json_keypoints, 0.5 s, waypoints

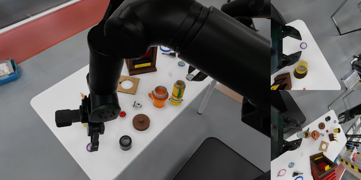R 315 -46 177, 30 40 -87, 80 -60 0, 40. L 435 432 54, 12 23 -97, 87 -49 0, 55. Camera 73 535 789, 45 -44 -77, -70 -71 0
{"right": {"points": [278.6, -93.8, 281.0, 290.7, -28.3, 176.8, 338.7, -64.2, 177.0]}, "left": {"points": [419.7, 405.1, 170.4, 467.1, 414.0, 54.4, 401.9, 450.3, 54.5]}}

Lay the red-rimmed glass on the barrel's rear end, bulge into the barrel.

{"right": {"points": [294.1, -72.3, 277.2, 322.2, -18.7, 173.1, 338.2, -30.6, 173.1]}, "left": {"points": [419.8, 405.2, 170.5, 467.3, 413.9, 54.4, 401.8, 450.3, 54.5]}}
